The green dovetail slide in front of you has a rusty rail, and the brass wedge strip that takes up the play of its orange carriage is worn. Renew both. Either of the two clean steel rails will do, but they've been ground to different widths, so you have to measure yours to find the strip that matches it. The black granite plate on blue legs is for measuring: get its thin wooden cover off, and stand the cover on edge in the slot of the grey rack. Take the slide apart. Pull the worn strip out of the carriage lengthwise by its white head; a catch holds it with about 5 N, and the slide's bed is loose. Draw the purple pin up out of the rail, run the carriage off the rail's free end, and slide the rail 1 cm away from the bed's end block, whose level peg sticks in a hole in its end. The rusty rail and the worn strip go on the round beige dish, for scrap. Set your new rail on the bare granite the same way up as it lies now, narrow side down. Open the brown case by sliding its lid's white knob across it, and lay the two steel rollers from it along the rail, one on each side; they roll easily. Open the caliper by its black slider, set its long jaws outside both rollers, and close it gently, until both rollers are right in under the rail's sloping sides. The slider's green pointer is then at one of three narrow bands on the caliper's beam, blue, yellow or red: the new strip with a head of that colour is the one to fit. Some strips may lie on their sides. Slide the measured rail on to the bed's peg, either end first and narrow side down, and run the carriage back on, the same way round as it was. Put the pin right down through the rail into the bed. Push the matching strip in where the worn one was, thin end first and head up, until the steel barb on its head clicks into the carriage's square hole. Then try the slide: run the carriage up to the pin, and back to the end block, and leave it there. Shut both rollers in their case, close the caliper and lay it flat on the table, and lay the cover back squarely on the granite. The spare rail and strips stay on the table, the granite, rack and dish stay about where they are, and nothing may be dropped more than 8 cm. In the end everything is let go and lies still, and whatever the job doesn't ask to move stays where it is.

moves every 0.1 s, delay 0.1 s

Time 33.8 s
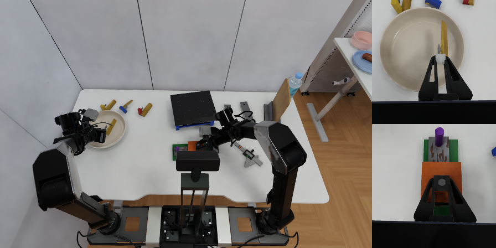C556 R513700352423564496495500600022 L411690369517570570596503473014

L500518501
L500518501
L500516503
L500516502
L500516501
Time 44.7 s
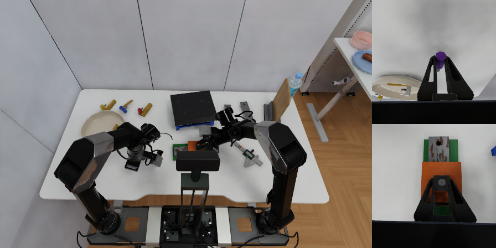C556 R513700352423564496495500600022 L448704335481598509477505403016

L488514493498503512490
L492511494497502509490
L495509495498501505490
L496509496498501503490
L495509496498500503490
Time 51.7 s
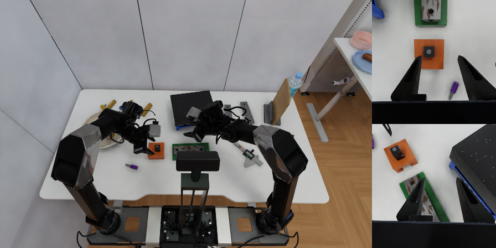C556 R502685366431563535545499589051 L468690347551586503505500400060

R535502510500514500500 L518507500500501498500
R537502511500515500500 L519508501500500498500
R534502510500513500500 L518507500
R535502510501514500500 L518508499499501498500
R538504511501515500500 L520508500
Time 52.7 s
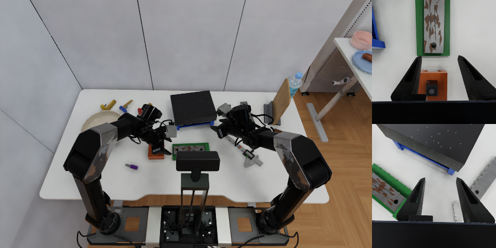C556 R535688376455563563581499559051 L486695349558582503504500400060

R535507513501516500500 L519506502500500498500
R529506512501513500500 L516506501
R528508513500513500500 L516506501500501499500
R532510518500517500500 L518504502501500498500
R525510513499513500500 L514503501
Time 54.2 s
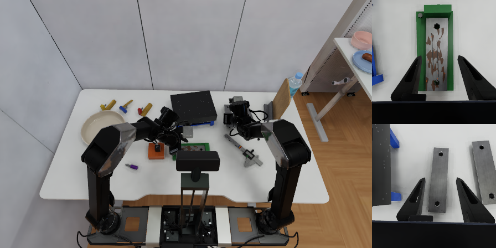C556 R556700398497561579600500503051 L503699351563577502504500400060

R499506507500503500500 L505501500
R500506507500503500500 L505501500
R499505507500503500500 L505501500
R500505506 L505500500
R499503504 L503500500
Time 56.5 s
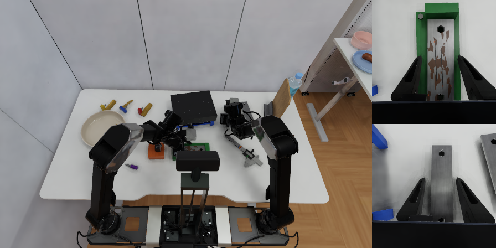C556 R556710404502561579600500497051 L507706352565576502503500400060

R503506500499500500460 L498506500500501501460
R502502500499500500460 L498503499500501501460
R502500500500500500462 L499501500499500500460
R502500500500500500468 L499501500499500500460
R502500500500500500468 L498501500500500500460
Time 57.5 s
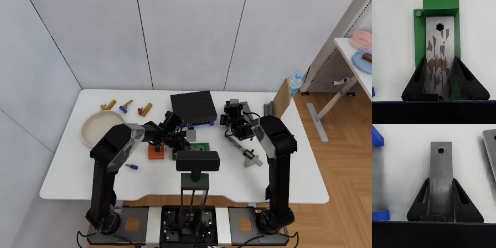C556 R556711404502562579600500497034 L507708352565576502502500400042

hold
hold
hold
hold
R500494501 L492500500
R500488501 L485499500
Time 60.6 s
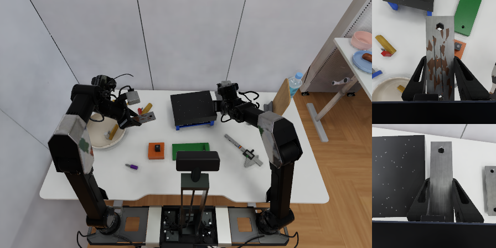C556 R541684404491566575599499513034 L453667365557579521538497408042

R476477504505496503490 L467491513505491498490
R477477504506496503490 L466494513504491498490
R476478503505496502490 L467496513503491498490
R476479502505496502490 L467497514503490499490
R476480503505496503490 L467499514503489499490
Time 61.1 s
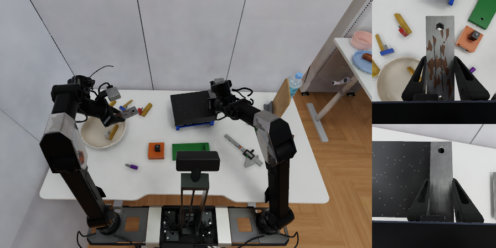C556 R534682404488565575598499518034 L435668370554578531553497415042

R476481503505496503490 L467500514504489499490
R477482503505496503490 L468502514504489499490
R476483502505496503490 L469506513504488499490
R476483502505496503490 L470509513504487499490
R477483502505496503490 L474508510504488500490
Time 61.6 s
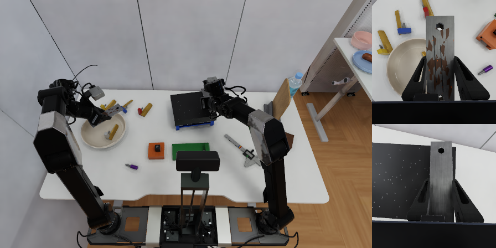C556 R526681405484565574597499522034 L418673376546578542569498427042

R477484502505496503490 L478512509504487500490
R477486502505496503490 L480515510504486500490
R480487501505497503490 L486510507504490501490
R480488501504496503490 L490513507505490501490
R479487502505496503490 L493517508506487501490
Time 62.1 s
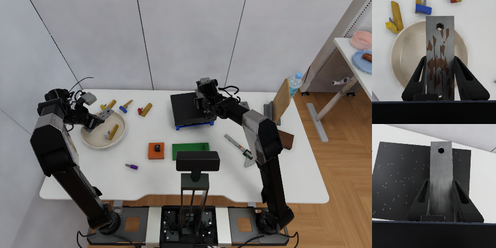C556 R519682405481565573596499526034 L407685379536579550584497445042

R481485502505497503490 L496513506505490501490
R482486501505497503490 L498511505505492501490
R484486501505497503490 L497508508506492501490
R485486502505497503490 L497508508506493501490
R486485502505498504490 L500503507505496501490
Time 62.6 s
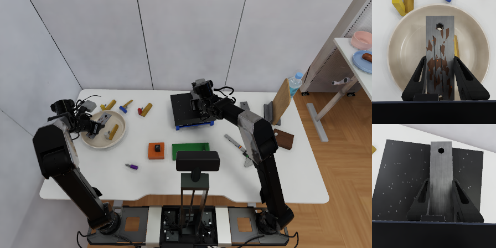C556 R515684405479565573596499529034 L403697379525579556592498462042

R486484502505498504490 L499500508505496501490
R487484501505498504490 L499498510505496501490
R487483501505498504490 L500498509505497501490
R488484501505498504490 L501497509505499501490
R488484501505498503490 L501497509505499501490
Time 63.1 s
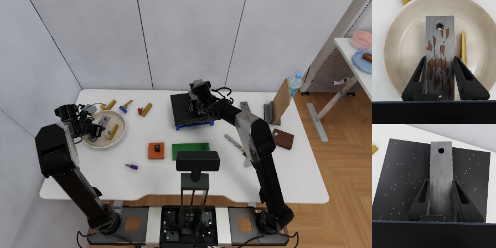C556 R513686405478565572595499531034 L402703379519579558596498471042

R488484501505498503490 L500496510505498501490
R488484501505498504490 L500496509505498501490
R489483501505498504490 L501495509505499501490
R490482501505499504490 L501492509505500501490
R491482500505499503490 L502489509505501501490
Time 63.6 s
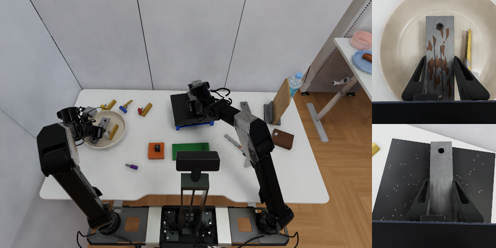C556 R511686406476565572595499532034 L401706379516579559597498475042

R492482501505499503490 L502487510505501501490
R492481501505499503490 L502487510505501501490
R492481501505499504490 L502487510505501501490
R494484500504499503490 L501489508505501501490
R497489500 L500491505504501501490
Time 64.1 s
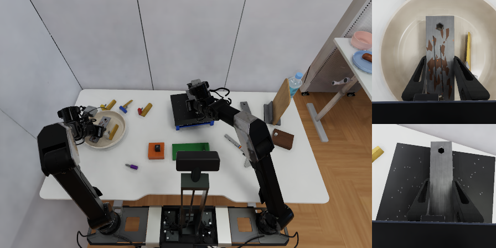C556 R509684406475563574595500532034 L401706381516578560597499475042

R499495500 L500494502
L500497501
hold
hold
hold
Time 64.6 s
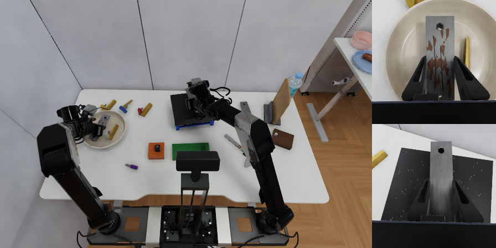C556 R509682406474561575595500532034 L401704381516577562597500475042

R501506500499500500490 L501505501499500500490
R501510501498500499490 L501509502
R502512502 L501512502
R503512502 L501514501
R503509502 L501512499496500500490
R503508501 L500512499497500500490
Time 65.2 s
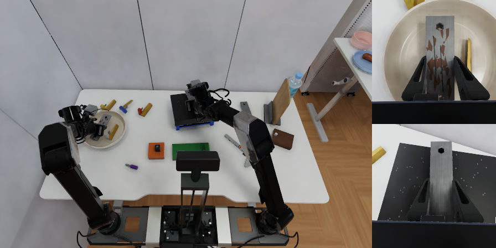C556 R509685405474563574594500533034 L401706383516576562597501474042

R502508502 L500512499
R502509502 L500513499
R502507502 L500513497
R502505502499500499518 L500510497498500500514
R502504502499500499518 L500506498498499500514
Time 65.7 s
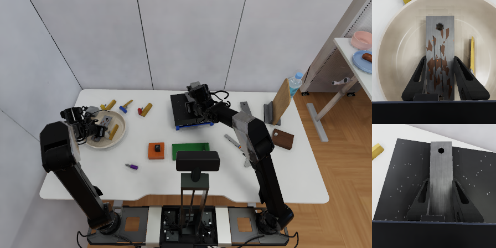C556 R509688405474562574594500533034 L401709383516577562597501474042

R503503502499501499515 L500505498498499500513
R504514499496501498500 L502511493495499499500
R504519499495501497500 L502514492494500498500
R505520498495500496500 L501512494496500499500
R504516499496500497500 L500509495497499499500
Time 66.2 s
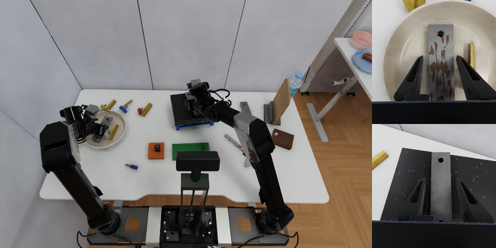C556 R508684406472559576594501533050 L401707385516575564596502474055

R503508500 L500506496
R501504500 L500503498
R501502499 L500503499
L500502499
hold
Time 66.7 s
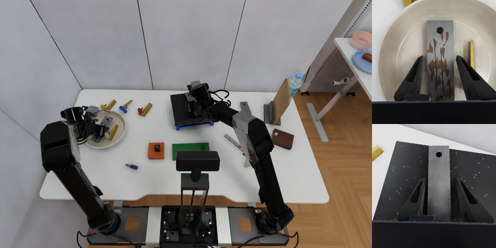C556 R509687406474562574594500533050 L402708384516576563597501474055

hold
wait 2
R499488500 L499491500
R499475500 L499483500
R511469497501503501488 L503477501501502500494
R523472493502506501488 L507473503504503501494
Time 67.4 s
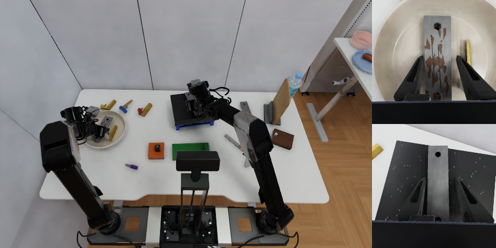C556 R510685406475565572594499533050 L402709382518578560597498474055

R526482491500506500493 L507478503504503501500
R528487490500506501488 L511480502504504500485
R531489489500507501489 L514481501505505499485
R535490488499508500493 L516480500505505499491
R536489488500508500500 L519481499505506499494
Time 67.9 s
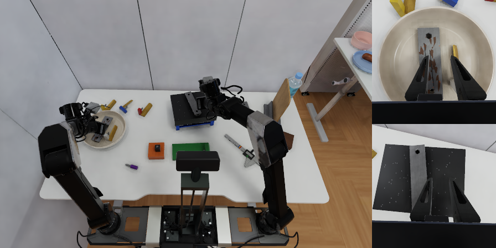C556 R523676401482564575597500523028 L406700382521576562595498469036

R537493487500508500500 L523482498505507498495
R536496486499508500500 L525484497506507498500
R536498487499508501500 L525484497506507498495
R537499487500508501500 L525483497506507498500
R537501487500508500500 L524483498506507498500
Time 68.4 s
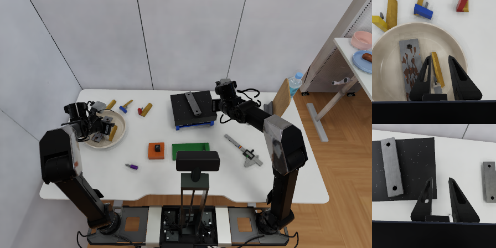C556 R540675395492565575599501510027 L417695381531571563591497459029

R536502486500508500495 L524483497505507498500
R536503486500508500495 L525483497505508497500
R536503487500508500500 L525483497506508497500
R537504487499508500500 L524484496506507498500
R537505487499508501500 L525484496506507498500
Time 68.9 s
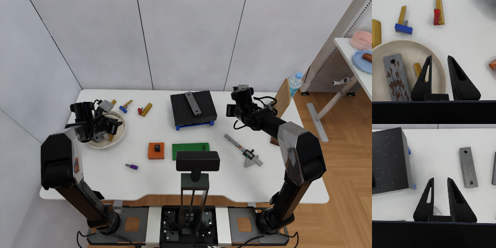C556 R555676389501566575600500499023 L427690379540566563586496449027

R535506487500507501500 L525483497506507498500
R535507487500507500500 L524484497505507497500
R535508487500508500500 L524484496505507497500
R535508487500508500500 L524485496505507498500
R534510487499508500500 L524484496506507498500
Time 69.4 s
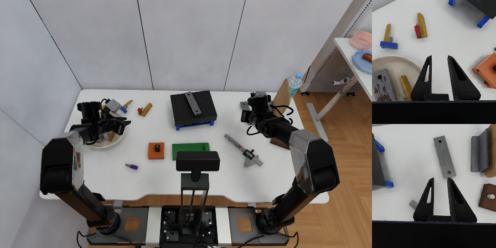C556 R574681383511568573599501484023 L439685377550560562579496439027

R535511487499508500500 L524484497506507497500
R534512488500507500500 L523485497505507497500
R534514488500507500500 L521485497505507498500
R533517487499508500500 L521484497505507498500
R529516489499507500500 L518485498505506498500
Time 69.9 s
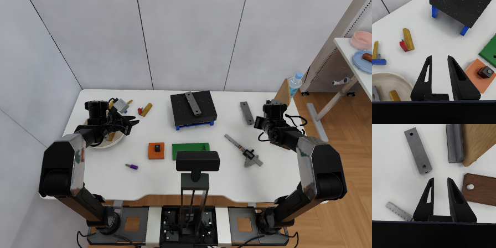C556 R590687377520569570596501472023 L449680376559555559572497431027

R525515490499506499500 L518485499505505498500
R522513492500506499500 L516486499505504498500
R519512493500505500500 L515486499505504498500
R514509495500503500500 L511489499504503498500
R512508496500503500500 L509490499503503499500
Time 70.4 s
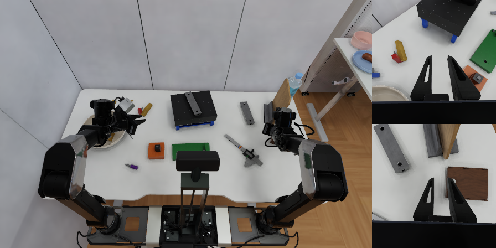C556 R601693373527569567593500463023 L456677375564551557567498426027

R510507497 L508491499503503499500
R508506497499502500500 L508490499503503499500
R507505498 L507491499503502499500
R506505499500502500500 L507491499503502499500
R507505498 L506492499503502499500
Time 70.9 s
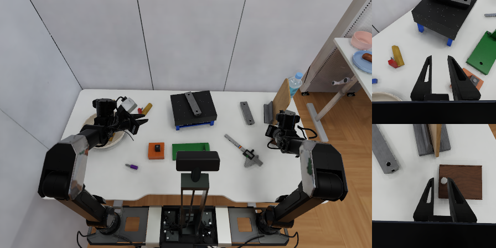C556 R605696371529570566592500460023 L459676374567549556565499424027

R507505498 L506492499503502499500
R505503499500501500500 L505492500502502499500
R503502500 L504493500
L502494501
L502495500
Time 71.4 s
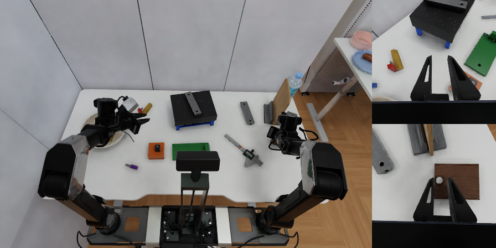C556 R607698371530570565591500459023 L461674374568548555563500422027

L501494500
L501495500
L501496500
L501497500
L500497500
hold
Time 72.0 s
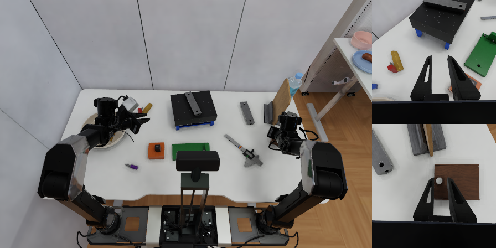C556 R608698371530570565591500459023 L461673374569547555563500422027

hold
hold
hold
R500508502
R500516503
R501523503
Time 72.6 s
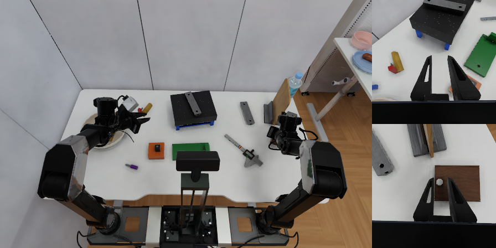C556 R608699372530569566591500459023 L461673374569547555563500422027

R501523503
R513514496
R524506489
R534499484
R537499482
